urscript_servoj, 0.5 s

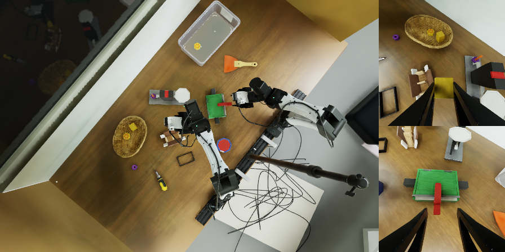R joints 3 63 25 -11 -28 -35, 270 -151 103, 53 50 -68, 73 -68 7, 49. L joints -29 109 88 -49 -39 -66, 429 142 173, 54 42 -73, 68 -73 8, 28. Camera 314 157 1424, 4 -5 -100, -77 -64 0
servoj([0.0503, 1.1070, 0.4299, -0.1917, -0.4845, -0.6119]) # right
rq_move(119) # right
servoj([-0.5035, 1.9063, 1.5403, -0.8533, -0.6797, -1.1458]) # left
rq_move(177) # left

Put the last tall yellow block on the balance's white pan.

servoj([-0.5881, 1.9630, 1.5941, -0.6823, -0.5685, -0.7787]) # left
rq_move(255) # left
